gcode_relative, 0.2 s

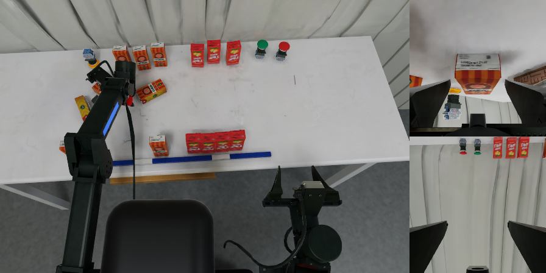R 253 -269 261, 100 -1 -8, 1 100 0, 79. L 630 291 28, 43 56 -71, -79 61 0, 81. Camera 61 -48 927, 39 -1 -92, -2 -100 0

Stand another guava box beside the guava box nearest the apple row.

T1 G91 G1 X0.0 Y0.0 Z0.0 A0.0 B0.0 C0.0 S79.6
T2 G91 G1 X0.2 Y0.0 Z-3.6 A0.0 B0.0 C0.0 S81.8
